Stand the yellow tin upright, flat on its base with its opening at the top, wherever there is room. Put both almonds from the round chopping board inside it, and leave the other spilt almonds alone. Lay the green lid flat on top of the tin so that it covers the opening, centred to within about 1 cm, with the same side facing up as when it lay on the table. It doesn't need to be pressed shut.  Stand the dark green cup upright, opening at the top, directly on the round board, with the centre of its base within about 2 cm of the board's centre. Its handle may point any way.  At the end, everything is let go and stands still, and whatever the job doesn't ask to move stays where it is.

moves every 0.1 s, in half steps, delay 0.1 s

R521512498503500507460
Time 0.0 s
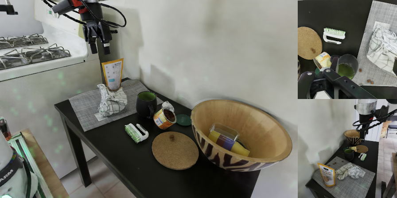C533 R458550396516598485432522570089e395456302

R540526499505498513460
R566540498511498522460
R580552501513496527460
R581556503514496529464
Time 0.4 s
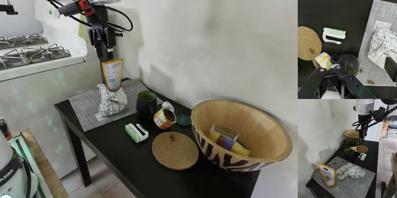C533 R463553395511598486431517570062e397456304

R581556505514496529473
R581554509515494528483
R580548514515494528492
R583548515515494528500
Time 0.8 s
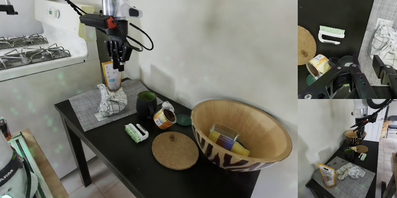C533 R476562393496600493429502570030e407455310

R588548515516496530500
R588548517515496528500
R591548518515496528500
R591550518515494528500
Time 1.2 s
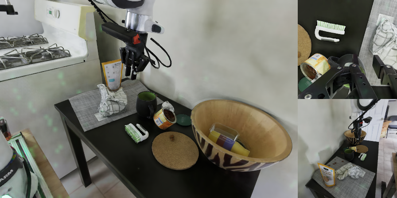C533 R488569393482598499429488569030e419456318

R588548515515494528500
R587546513514494531500
R586546511514494531500
R586542511514494531500
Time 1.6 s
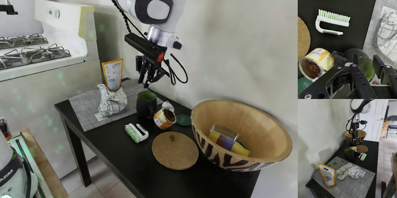C533 R499576393472596505430476567030e431460324

R588544511514494531500
R584542512514494531500
R578538512514494529500
R566530515511496523500
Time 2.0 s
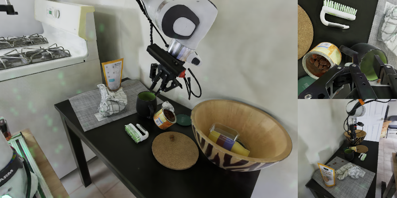C533 R511584392458590510433462564030e446468331

R555522515512496519500
R546514514511496517500
R537508513510496513500
R532504511507496512500
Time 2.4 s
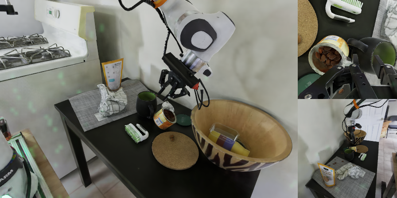C533 R518589392451586512436455562030e456476333

R527502509506496510500
R523500510506498510500
R521500509508498510500
R520500507508498510500
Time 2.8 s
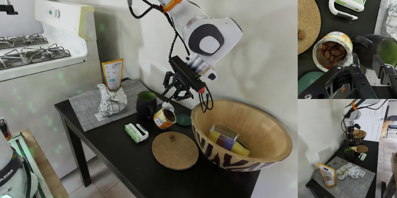C533 R521591393448584513437452561030e460480335

R517498506508498510500
R513496506507498508500
R509492507507498506500
R506490509506498504500
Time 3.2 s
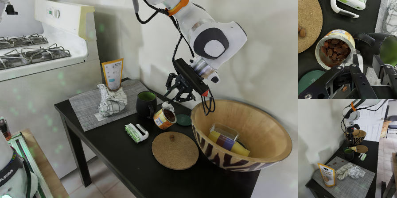C533 R523592393446583514438450560030e463482335

R501488508504498505500
R501488508504498505500
R500488506
R502492506
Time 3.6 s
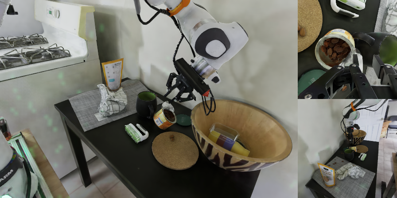C533 R523591393445583514438449560030e463483335

R501496504
hold
hold
hold
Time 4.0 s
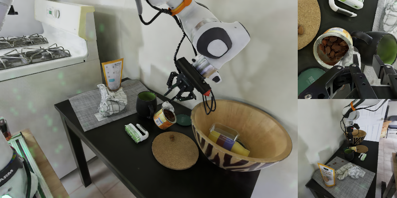C533 R524590394444582515438447559030e464484335

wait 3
R497522499
R497542497
R497552497
R496558500
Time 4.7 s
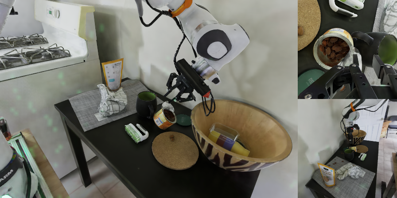C533 R523593393443581514439447558030e465485336

R494554502
R495544504502502495500
R495536504502502493500
R494530502502502493500
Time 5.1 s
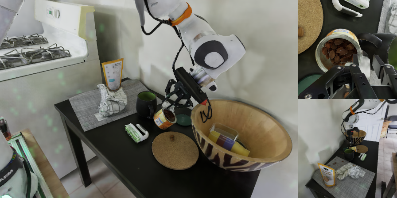C533 R522599393442580514439446558030e467487336

R496520501500502494500
R492520501500502496500
R493520503500502496500
R491524504500502494500
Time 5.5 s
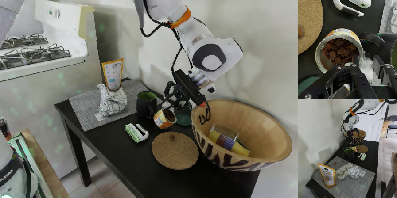C533 R521601394442580514439446558030e467488337

R491524504502502493500
R493520503500502494500
R496514500500502494500
R497510499500502494500
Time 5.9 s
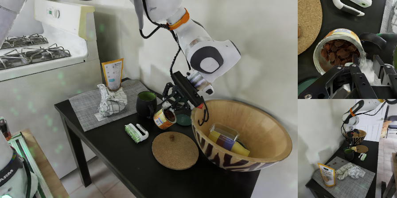C533 R520603394442580514439446558030e467488337

R500510500500502494500
R499510498500502494500
R497506499
R496502500
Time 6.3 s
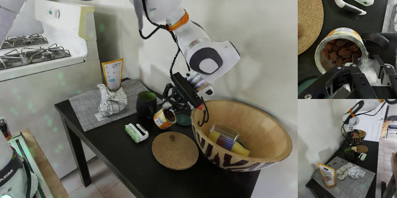C533 R521605394444581515439447559030e467488337

R496496500
R496492500
R497492497
R499494496
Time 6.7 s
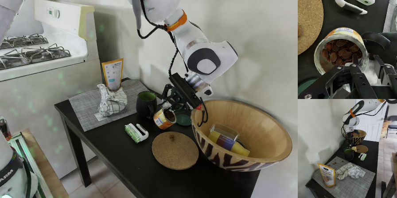C533 R520605395444582515438448559030e466487337

hold
hold
R504504499
R504504499
